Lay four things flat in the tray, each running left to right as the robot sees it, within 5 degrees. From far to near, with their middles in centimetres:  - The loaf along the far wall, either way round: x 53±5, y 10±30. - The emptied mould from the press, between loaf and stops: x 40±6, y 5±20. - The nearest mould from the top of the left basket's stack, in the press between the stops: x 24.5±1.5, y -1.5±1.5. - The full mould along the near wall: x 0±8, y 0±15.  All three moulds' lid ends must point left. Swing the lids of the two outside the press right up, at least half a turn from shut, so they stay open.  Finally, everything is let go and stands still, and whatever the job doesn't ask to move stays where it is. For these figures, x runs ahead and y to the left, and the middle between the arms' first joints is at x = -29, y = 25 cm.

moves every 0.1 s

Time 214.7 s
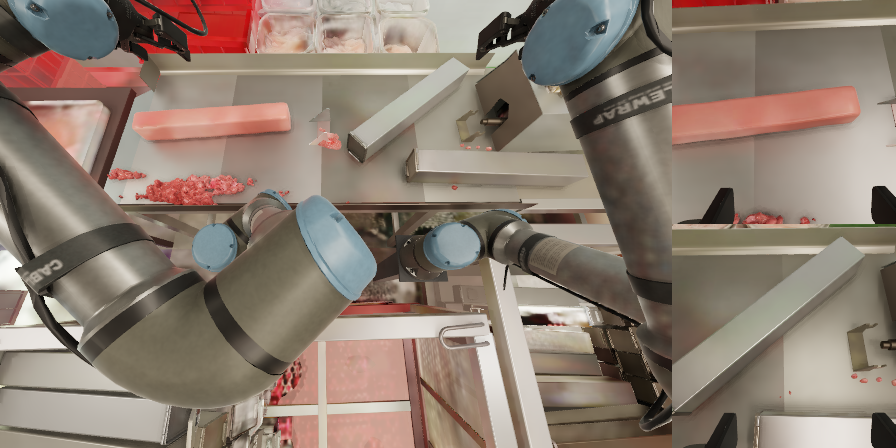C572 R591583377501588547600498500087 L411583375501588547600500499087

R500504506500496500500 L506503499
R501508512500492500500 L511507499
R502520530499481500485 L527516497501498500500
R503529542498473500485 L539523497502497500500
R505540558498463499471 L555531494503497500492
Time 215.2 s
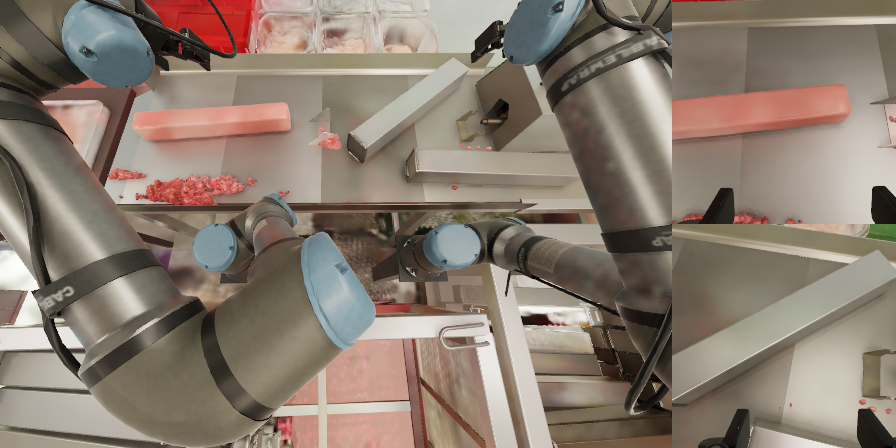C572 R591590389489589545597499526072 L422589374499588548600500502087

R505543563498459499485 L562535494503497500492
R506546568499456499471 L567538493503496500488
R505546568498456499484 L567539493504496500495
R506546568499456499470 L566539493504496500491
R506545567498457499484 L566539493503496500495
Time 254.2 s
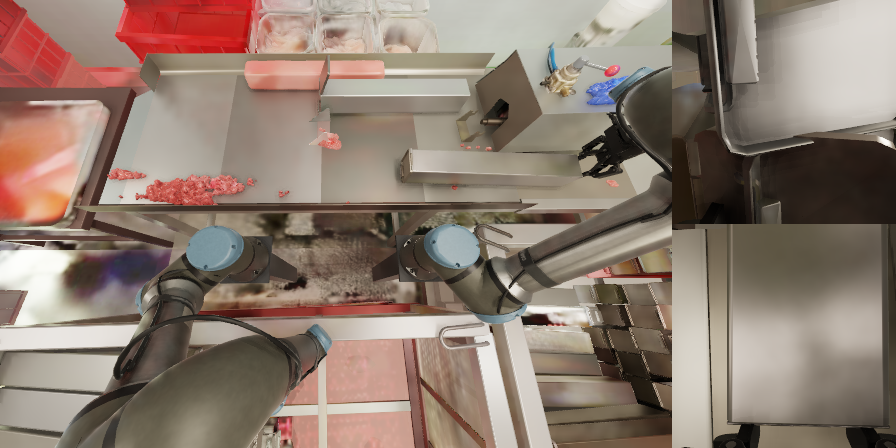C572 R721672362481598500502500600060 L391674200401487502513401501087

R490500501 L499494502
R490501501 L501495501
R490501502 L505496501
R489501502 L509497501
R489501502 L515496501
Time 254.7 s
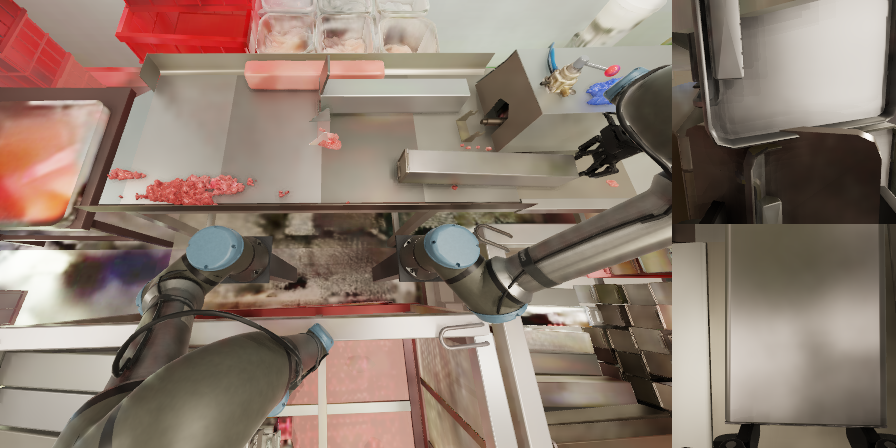C572 R718672362481598500502500600060 L393673200401487502513401500087

R489501501 L518496501
R490501502 L523495500
R490501502 L526494500
R490501502 L531493500
R489501501 L533492501
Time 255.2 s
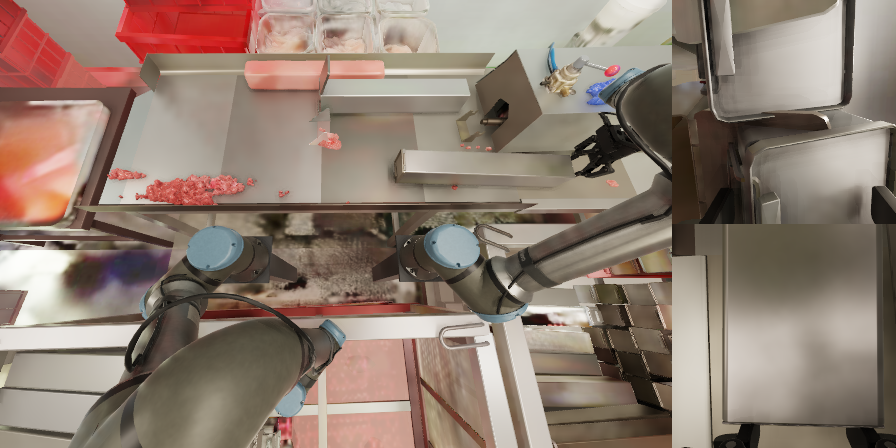C572 R714672362481598500502500600060 L405671201401487502513401500087

R489501501 L535493501
R489501502 L536492501
R490501502 L536492500
R490501502 L536492501
R490501501 L536492501
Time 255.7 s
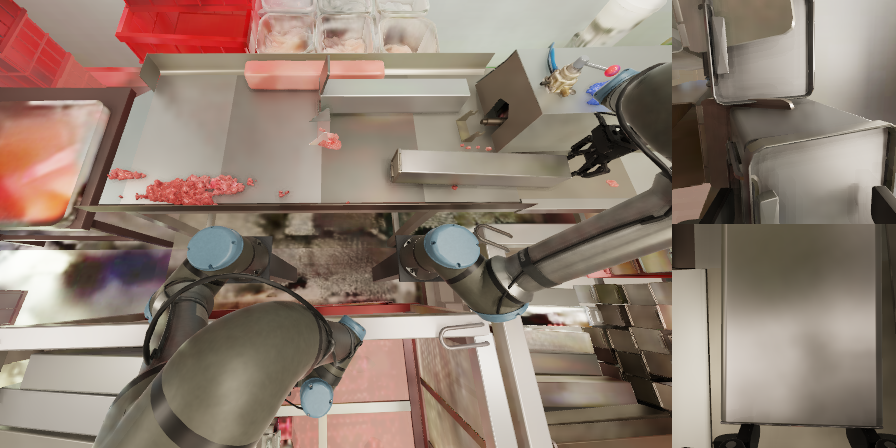C572 R711672362481598500502500600060 L421668201401487502513401500087

R489501501 L536493501
R489501501 L535493501
R489501502 L533493501
R490501502 L525494501
R490501502 L517495500
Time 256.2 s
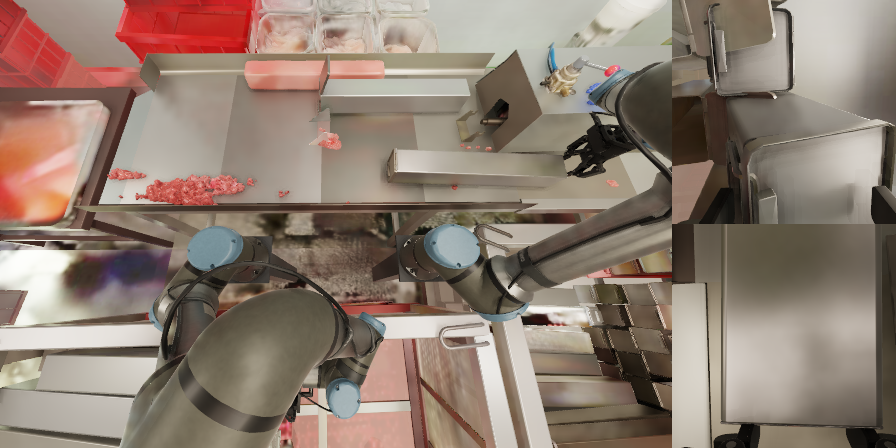C572 R708672362481598500502500600060 L435666201401487502513401500087

R490501501 L508499500
R489501501 L504501500
R489501501 L501506501
R489501502 L502509500
R490501502 L503513500
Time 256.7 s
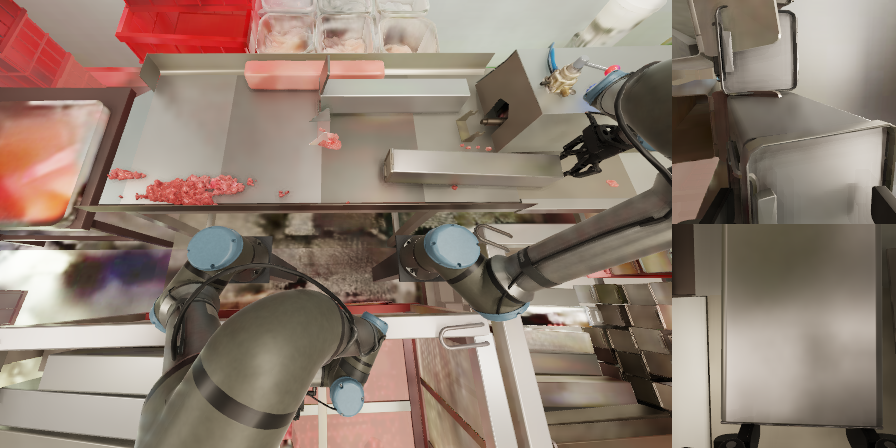C572 R705672362481598500502500600060 L437668201401487502513401500087

R490501502 L504514500
R490501501 L514509501
R489501501 L524502501
R489501501 L532496501
R489501501 L531495500
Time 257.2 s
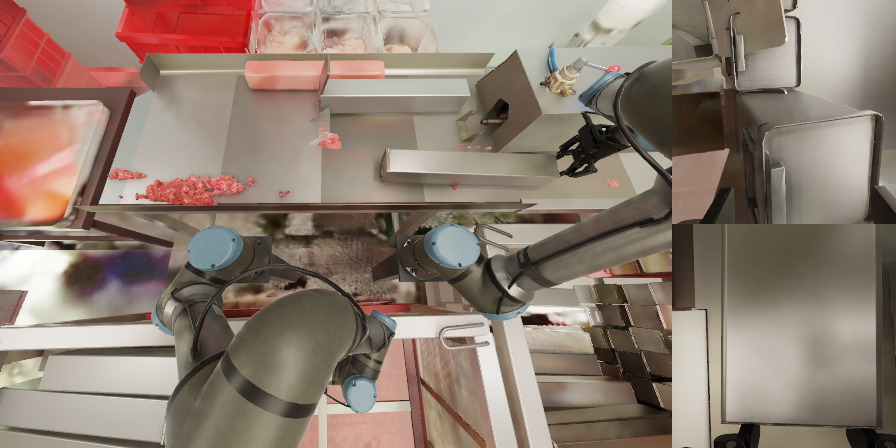C572 R701672362481598500502500600060 L444670202401487502513401500087

R489501501 L524496500
R489501501 L516497500
R490501502 L507499501
R490501502 L503499500
R490501501
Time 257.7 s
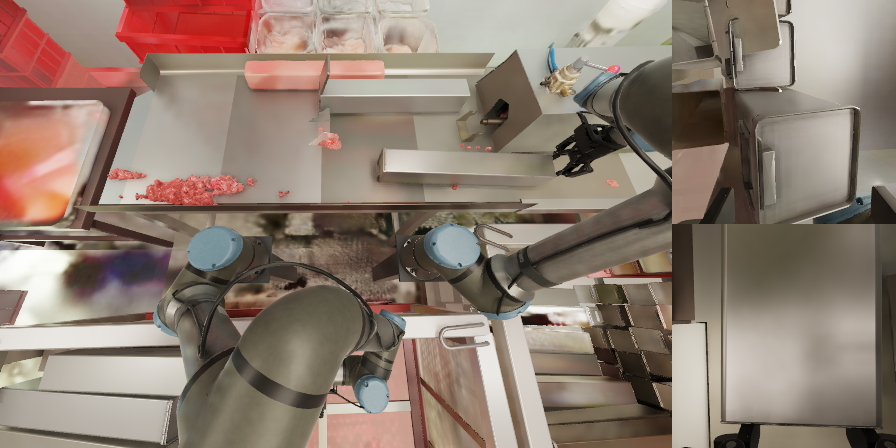C572 R698672362481598500502500600060 L451669202401487502513401500087

R489501501
R492501501
R495501501
R497501501
R497501501
R497501501
R497501501
R497501501
R497501501
R497501501
R497501501
R497501501
R497501501
R497501501
R495501501 L500494500500500498500
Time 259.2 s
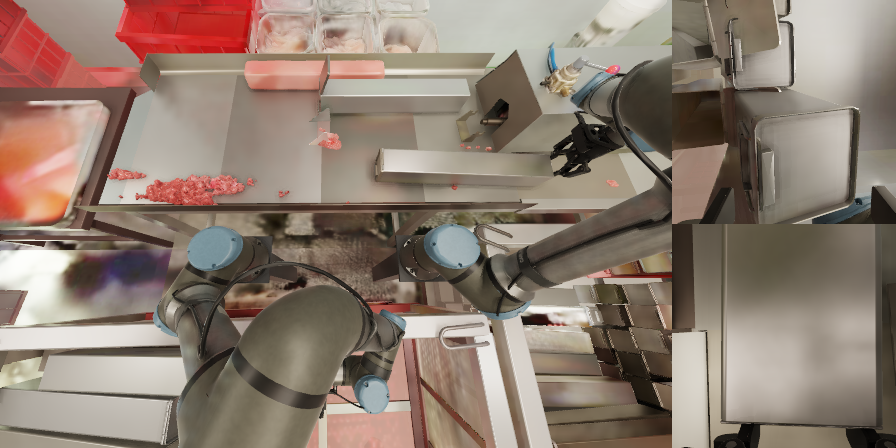C572 R696671362481598500502500600060 L451669202401487502513401500087

R492501501 L500488499500499495500
R489501501 L501471497500499488500
R489501502 L502460496500499482500
R489501502 L501447495500500475500
R490501502 L497443495500500472500
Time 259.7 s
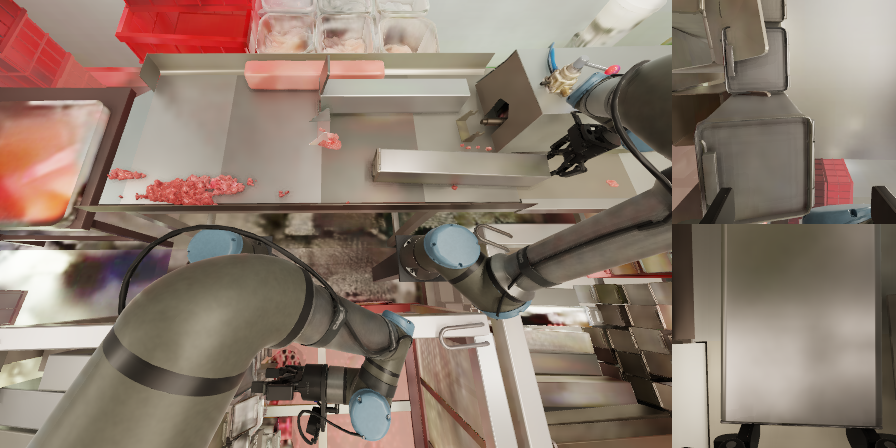C572 R693671362481598500502500600060 L451653200401511501489401500087

R489501501 L484448495500500469500
R490501501 L473456496500499468500
R489501501 L454471498500499466500
R490501501 L443480499499499464500
R489501501 L429490500499500463500
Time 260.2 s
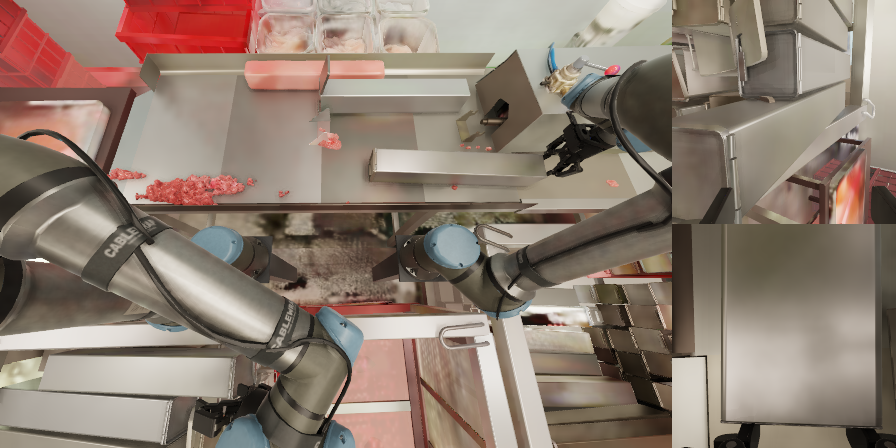C572 R690671362481598500502500600060 L437638198417555501445417499087

R490501501 L424494500499500462500
R489501502 L420496501500500462500
R489501502 L420497502500499462500
R489501502 L421498502500499463500
R490501501 L421500502499499465500
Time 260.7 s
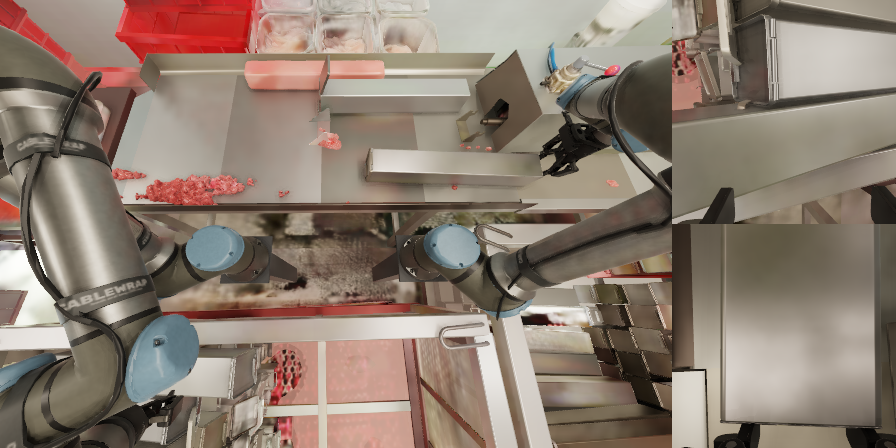C572 R686671362481598500502500600060 L398636199468595500405468499087

R490501501 L422503502499499467500
R489501501 L422505501499498469500
R489501501 L422509501499498471500
R489501501 L422511502499498473500
R490501502 L422515502499497475500
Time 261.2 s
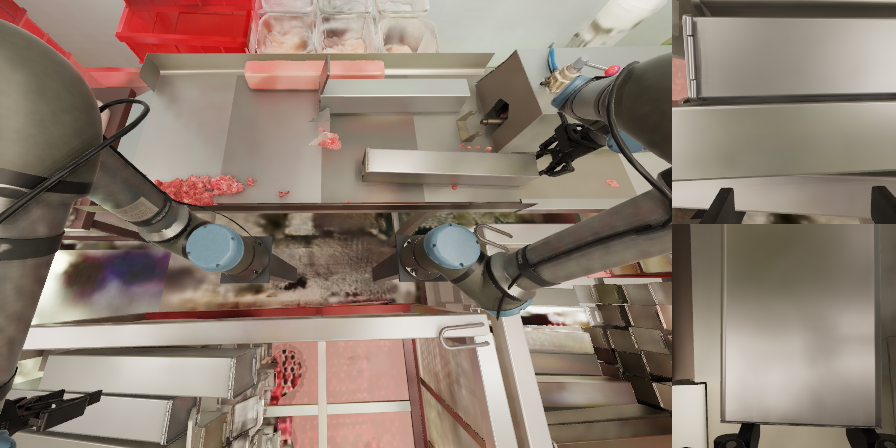C572 R683671362481598500502500600060 L367639199511599499401511497087

R490501502 L422517503499497477500
R490501502 L422520502499497478500
R489501501 L423520503499497479500
R489501501 L423521502499497479500
R489501501 L423520503499497480500
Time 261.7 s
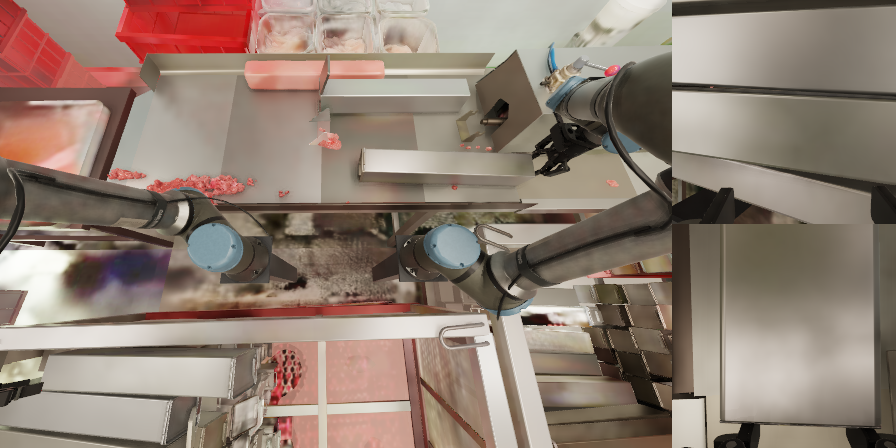C572 R679671363481598500502500600060 L328648200547588500412547491087

R490501501 L424521503499497480500
R490501501 L427522503499497480500
R490501501 L437524502499497481500
R489501501 L446526501499497483500
R489501502 L460529501499498485500
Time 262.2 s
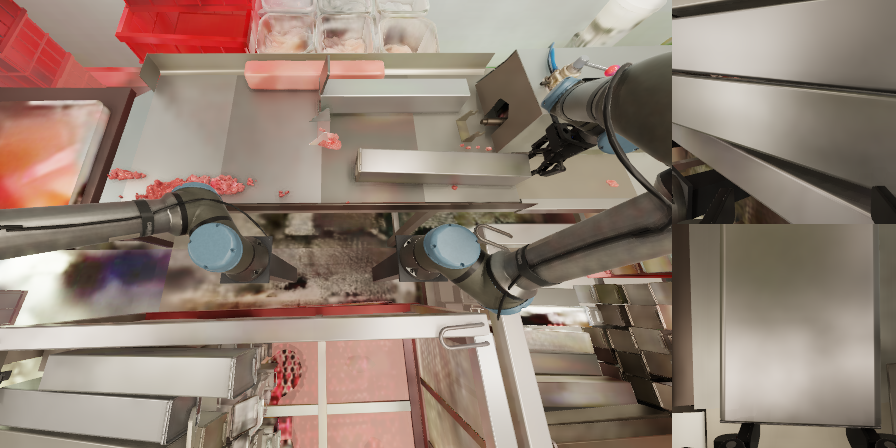C572 R676671363481598500502500600060 L298658201571570502430570487087

R489501502 L468531500499498486500
R490501502 L478531500499499488500
R489501501 L481531499499498489500
R490501501 L488524500499499492500
R489501501 L491517500500499494500
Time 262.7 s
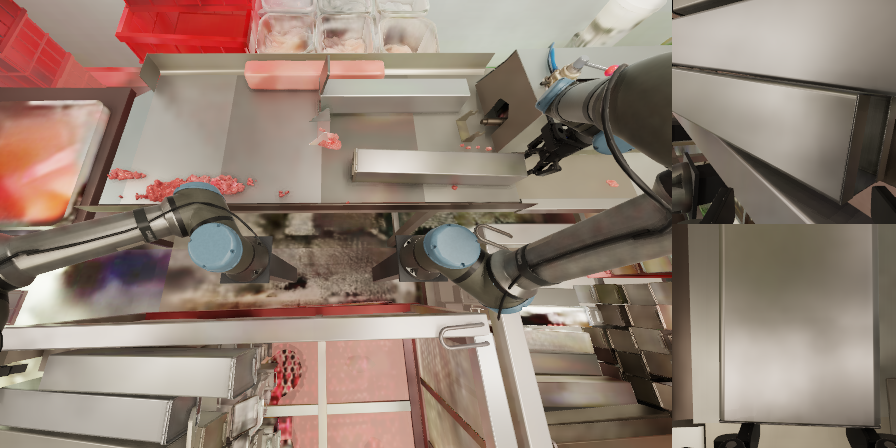C572 R672671363481598500502500600060 L289671201582557503444581484087

R490501501 L497507500
R489501501 L498503499
R490501501
R489501501
R490501501
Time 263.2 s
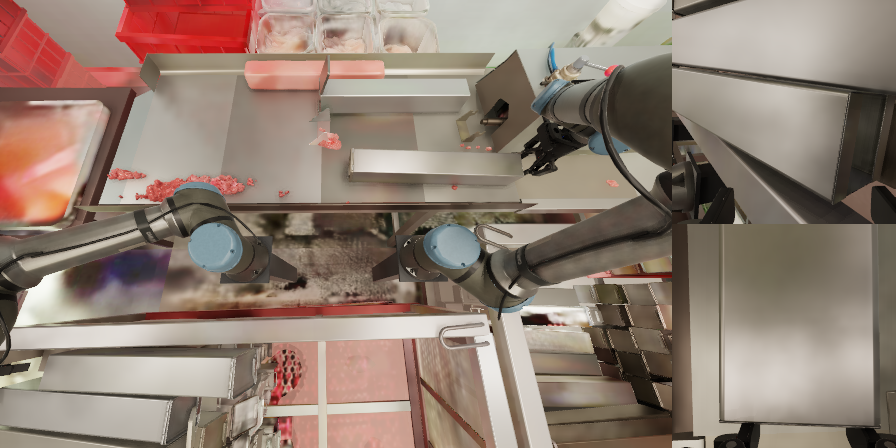C572 R669671363481598500502500600060 L288672201583556503445582484087

R489501501
R490501501
R489501501
R489501501
R489501501
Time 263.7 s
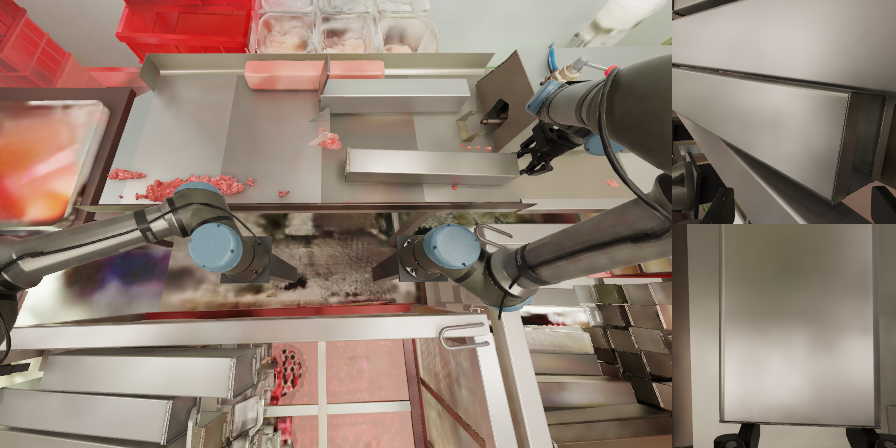C572 R666671363481598500502500600060 L288672201583556503445582484087

R490501501
R490501501
R490501501
R489501501
R489501501
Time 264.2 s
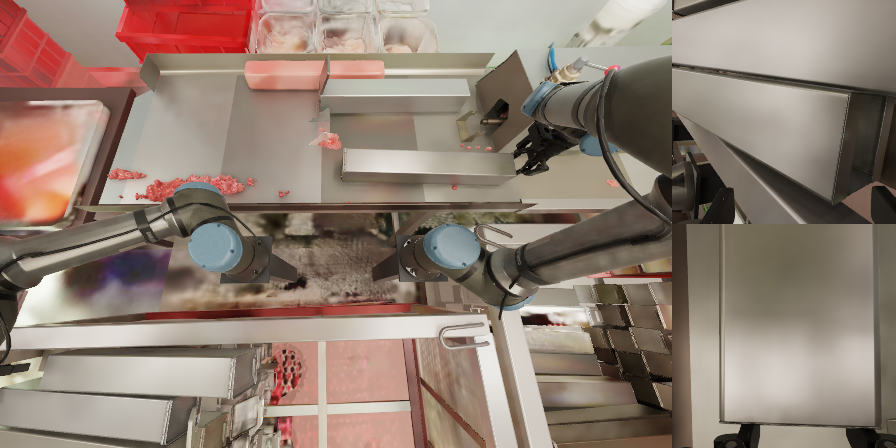C572 R662671363481598500502500600060 L288672201583556503445582484087

R489501501
R490501501
R490501501
R489501501
R489501501
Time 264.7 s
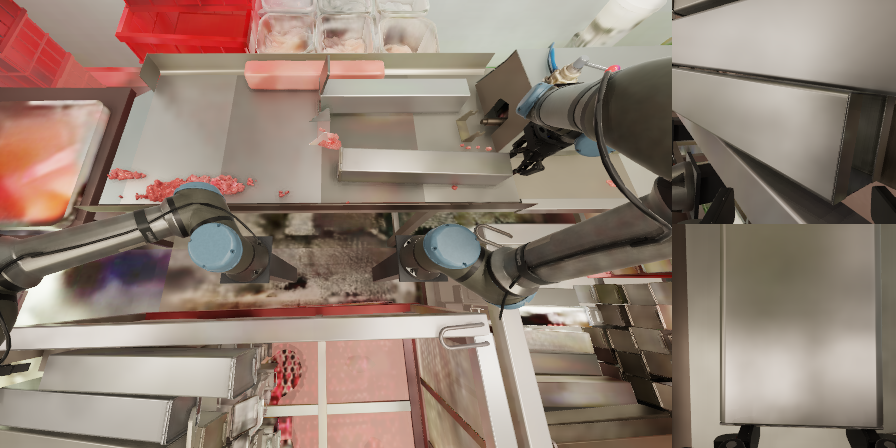C572 R659671363481598500502500600060 L288672201583556503445582484087

R489502501
R490502500
R490501500
R490501500
R489501501
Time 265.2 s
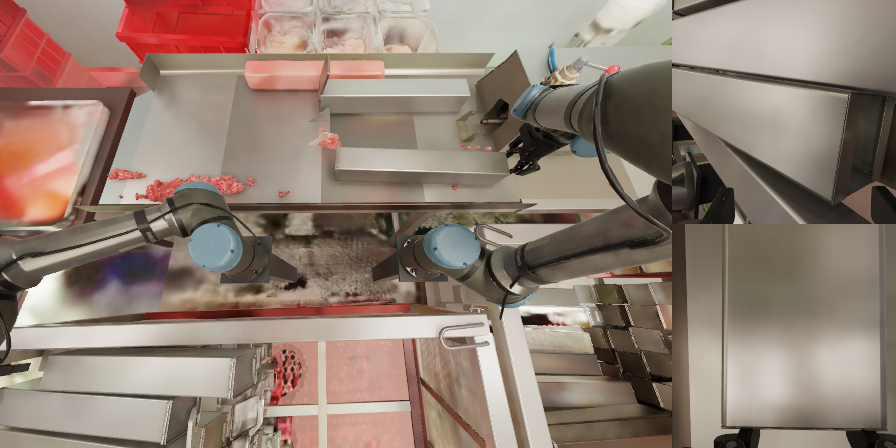C572 R656671363481598500502500600060 L288672201583556503445582484087

R500500500
R500500500
R511500500
R507501501
R503501500
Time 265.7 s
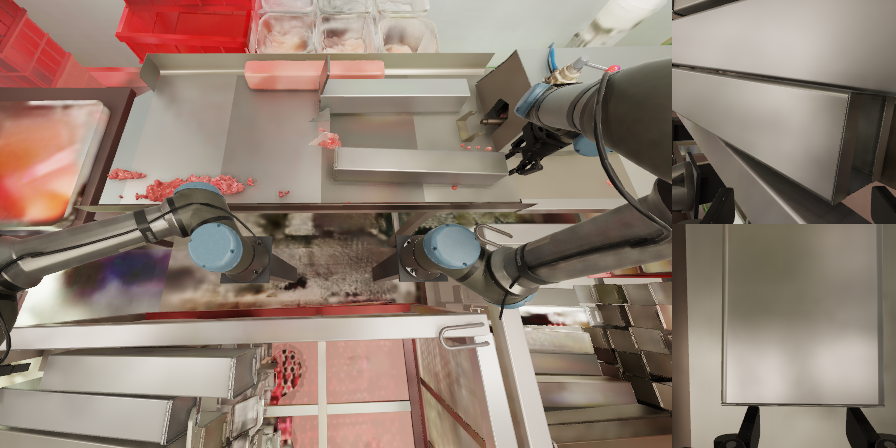C572 R658671363481598500502500600060 L288672201583556503445582484087

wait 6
R499501500
L501501501
R497501499500500499500
R496501498
R495500498
R496500498
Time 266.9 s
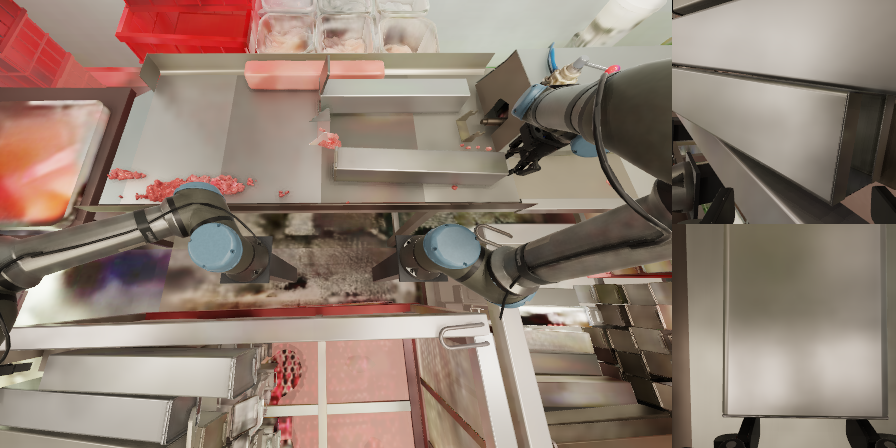C572 R656671363481598500502500600060 L288673201583556503445582485087

R496500499
R497500499
R496500500
R494500500
R493500500
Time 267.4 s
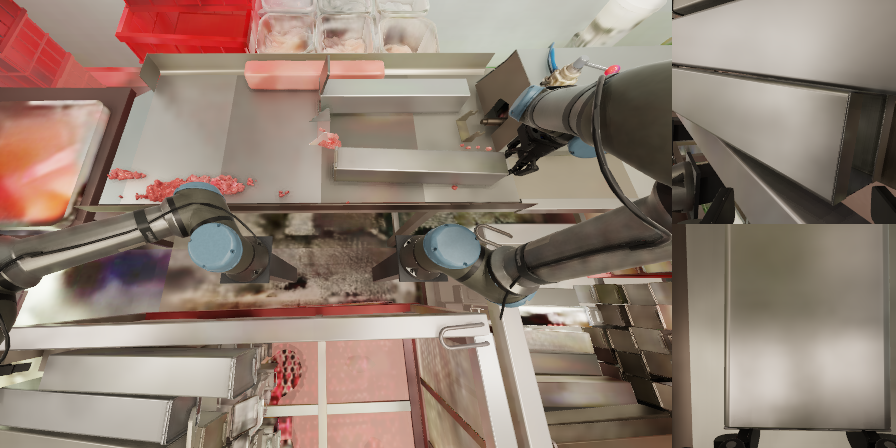C572 R655671363482598500502500600060 L288673201583556503445582484087

R491500501
R491500501
R491500501
R491500500
R491500500
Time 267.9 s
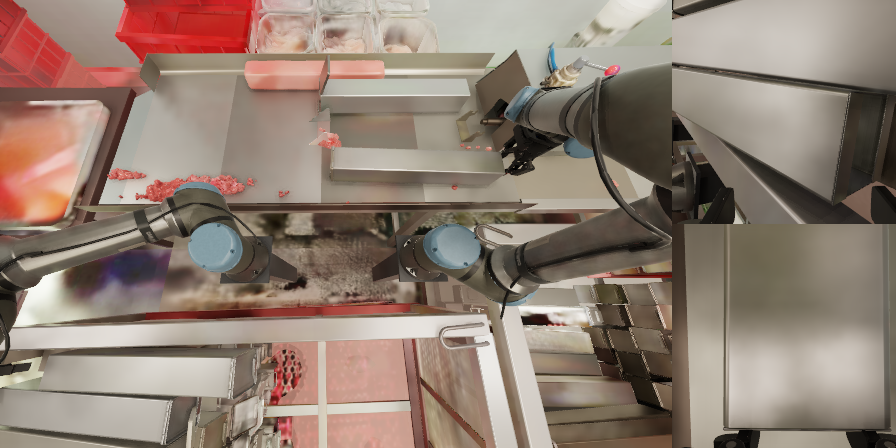C572 R651671363482598500502500600060 L288673201583556503445582484087

R491500501
R491500501
R490500501
R490500500
R491500500
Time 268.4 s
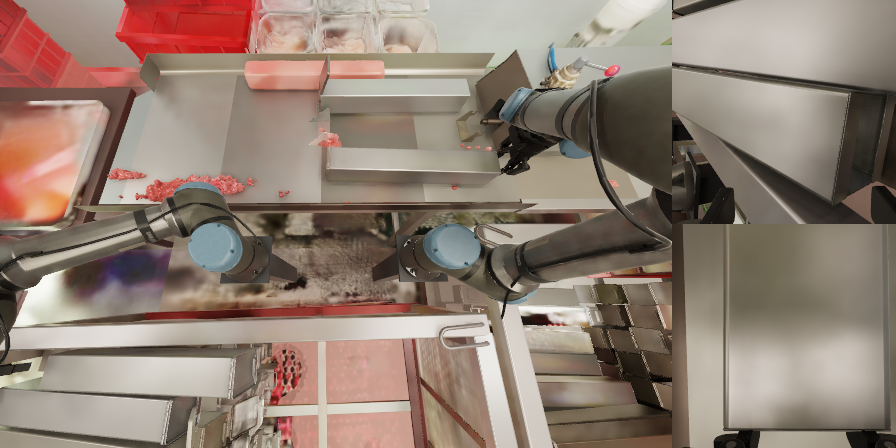C572 R648671364482598500502500600060 L288673201583556503445582484087

R491500500
R491500501
R491500501
R491500501
R491500500
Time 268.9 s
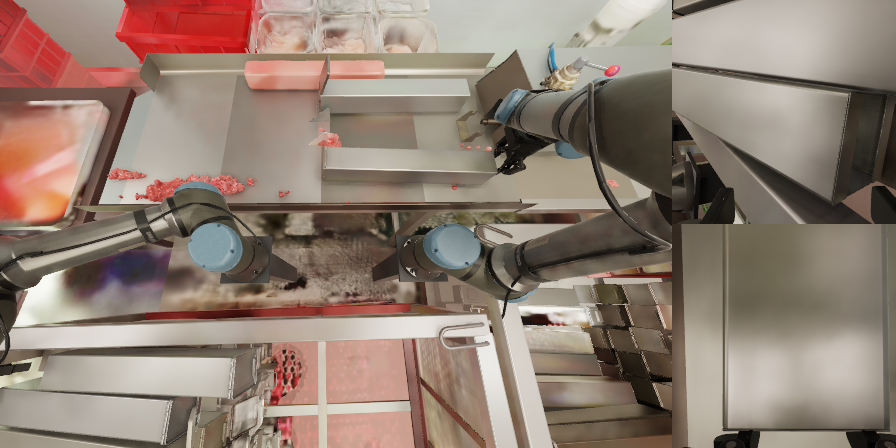C572 R645671364482598500502500600060 L288673201583556503445582484087

R491500500
R491500500
R491500500
R491500500
R491500500
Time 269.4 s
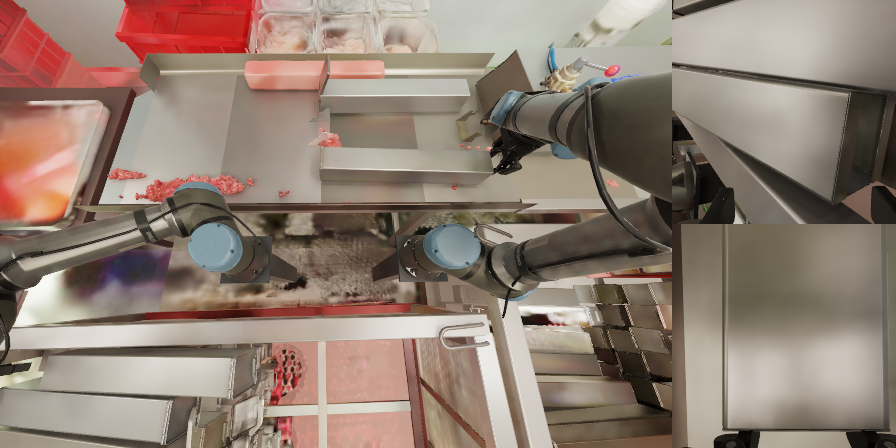C572 R642671364482598500502500600060 L288673201583556503445582484087

R491500500
R490500500
R491500500
R491500500
R491500500501499500500
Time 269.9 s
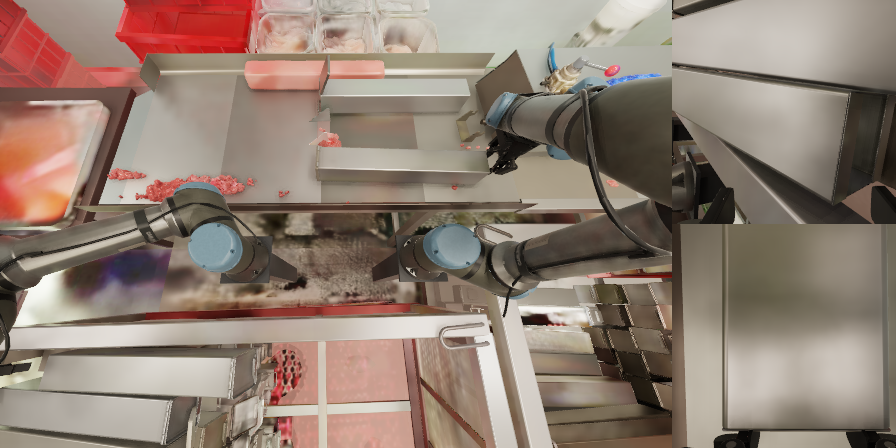C572 R638671364482598500502500600060 L288673201583556503445582484087

R493500500
R496500500
hold
hold
R496500501
R494500501
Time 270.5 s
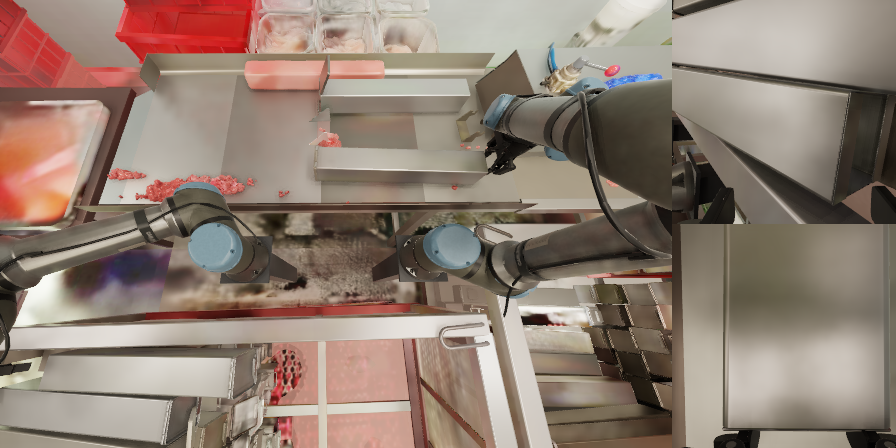C572 R637671364482598501501500600060 L288673201583556503445582484087

R491500502
R491500501
R491500501
R491500501
R491500501
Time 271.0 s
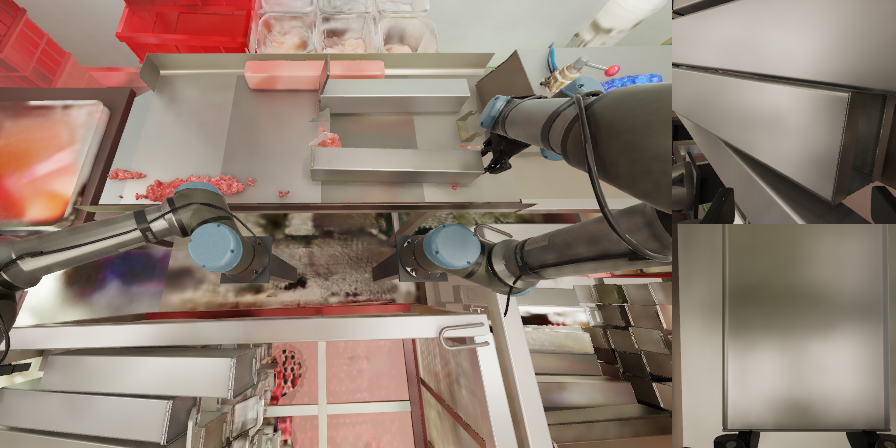C572 R633671365482598501501500600060 L288673201583556503445582484087

R490500501
R491500501
R491500501
R491500501
R491500500500499501500
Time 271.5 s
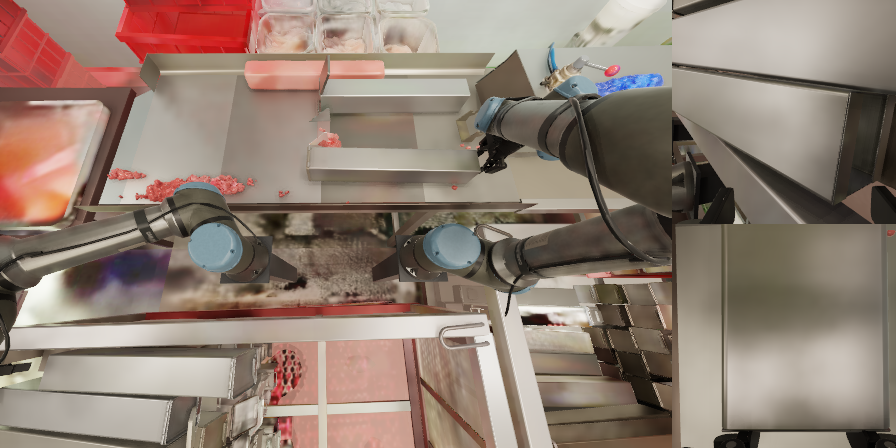C572 R630671365482598501501500600060 L288673201583556503445582484087

R491500500
R491499500
R490500500
R490500500
R491500500
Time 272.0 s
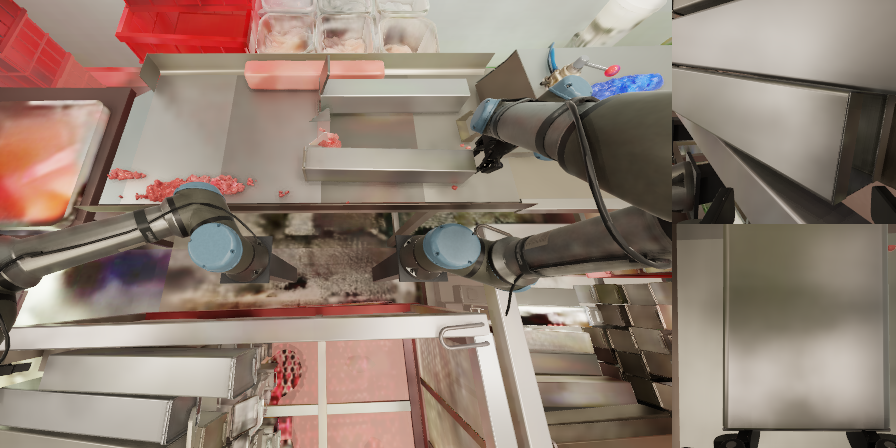C572 R627671365481598500500500600060 L288673201583556503445582484087

R491500500
R492500499
R491500499
R491500499
R491500499
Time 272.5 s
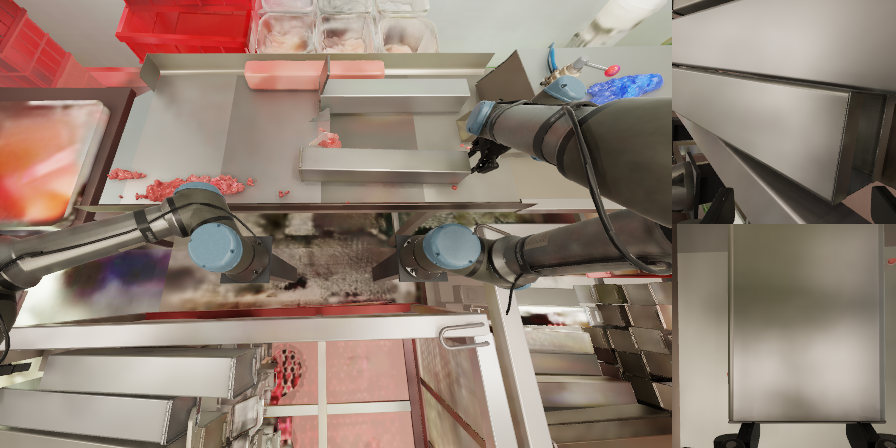C572 R623671365482598500500500600060 L288673201583556503445582484087

R490500499
R490500499
R491500499
R491500499
R491500499
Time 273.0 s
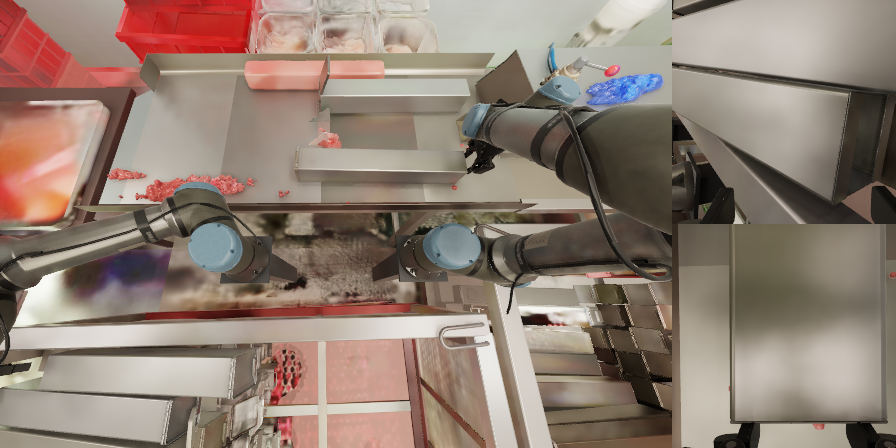C572 R620671365482598500500500600060 L288673201583556503445582484087

R491500499
R491500499
R491500498500501500500
R491500498
R491500498
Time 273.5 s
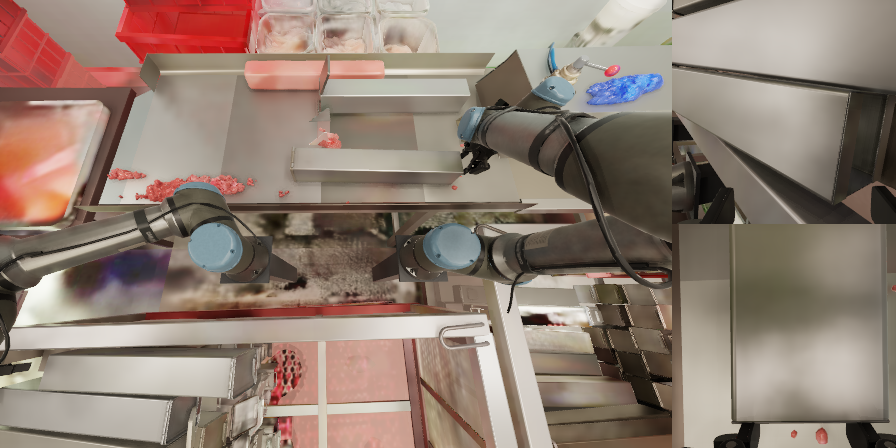C572 R617671364482598500501500600060 L288673201583556503445582484087

R491500499
R491500498
R491500499
R491500498
R493500499
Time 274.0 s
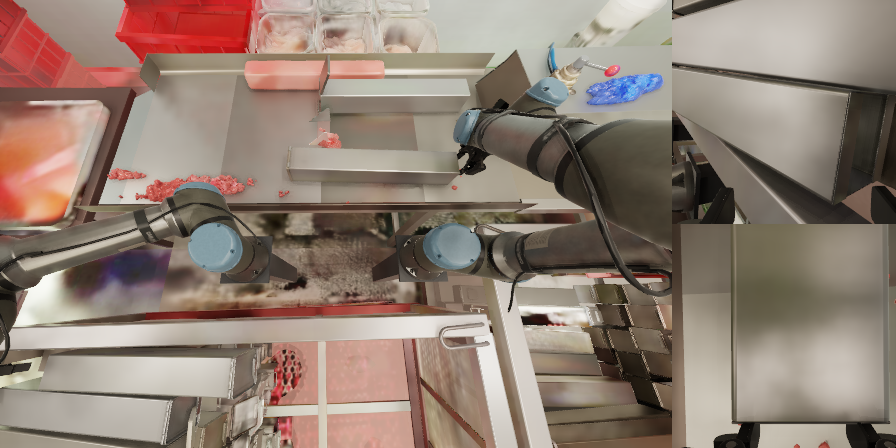C572 R613671364482598500501500600060 L288673201583556503445582484087

R497499499
hold
hold
R502497500 L503502499
R505494500 L505503498
R507483499 L512507496
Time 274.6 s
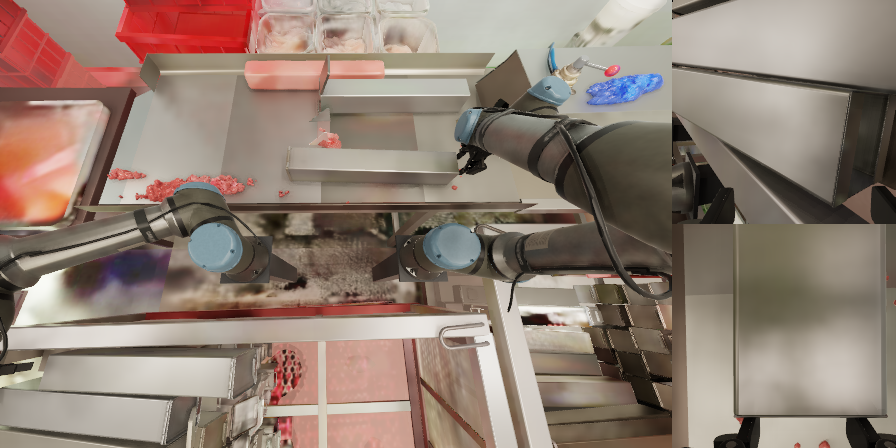C572 R613670363482598500501500600060 L289673201583556503445582485087

R507474498 L516509493
R493470503 L521511494501501500500
R480473507 L520511494
R458481516 L521511497
R447486522 L519511498
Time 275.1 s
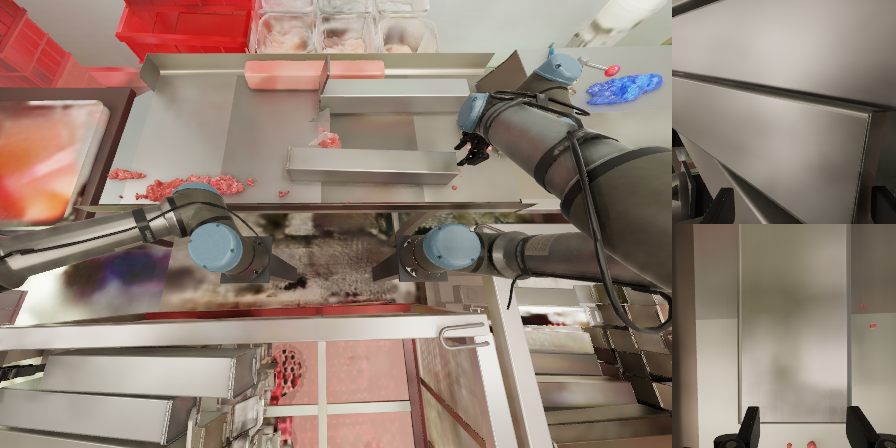C572 R608659365482598500501500600060 L297678199583556503445582486087

R436492525500496502500 L519511499
R434493524500491503500 L519511499
R429496521499482506491 L518509499
R425497520498476507491 L517507499
R422499517497470509485 L511500500499499500500
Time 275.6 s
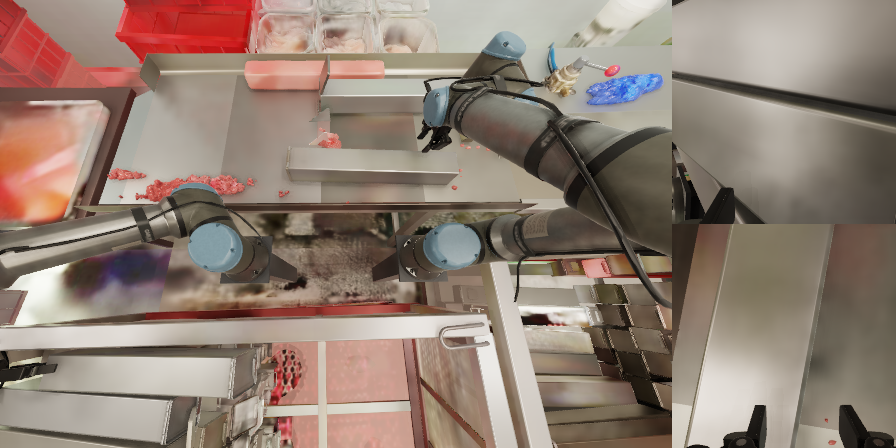C572 R574657376475597493478501598051 L306682200583556503445582486087

R421500516496468510494 L508494500498498500500
R421501516495467510488 L503488503493495502500
R421500516494467509494 L502486506488492503500
R422500516494467508488 L501487508483488503500
R422500516493467508494 L499489509482486502500
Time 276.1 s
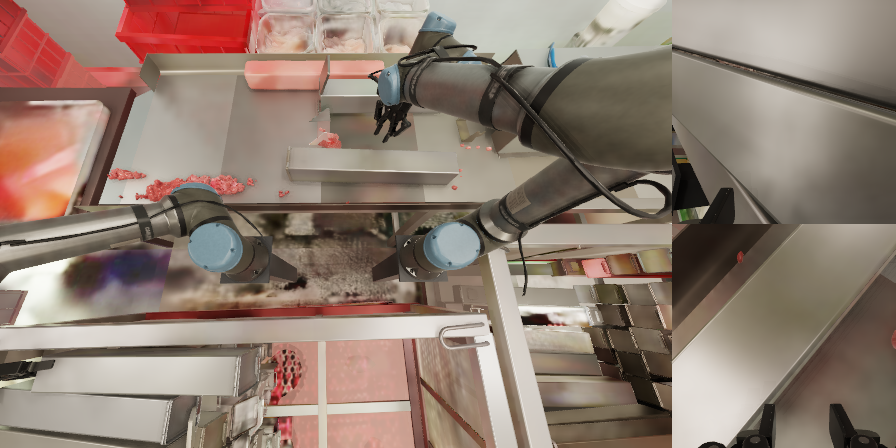C572 R538656384471591470432502574036 L307677202581559503445577466087

R422501516492467507489 L499492508481485502500
R422501516491467507495 L498492508481485502500
R422501515490467505492 L498493507481485502500
R423501516490467505500 L498493507481485501500
R422501516490467503495 L498494506481485501500
